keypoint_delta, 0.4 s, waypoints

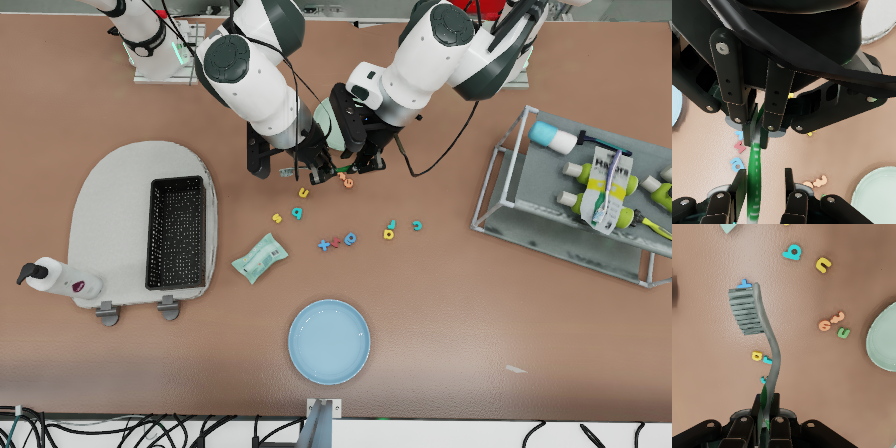R -6 751 377, 37 93 0, -9 4 100, 10. L 33 753 396, -39 91 -12, -31 0 95, 35. Camera 1035, 1 95 33, 100 -1 0

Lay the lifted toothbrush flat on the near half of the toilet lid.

R460528505501500511502499491 L534471504503501493503501503
